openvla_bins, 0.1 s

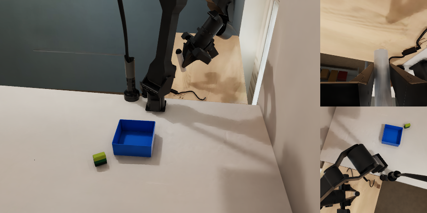R 86 -160 1107, -57 73 37, 21 57 -80, 17. Camera 581, 0 -82 -57

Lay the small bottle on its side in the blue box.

139 136 115 134 146 133 0
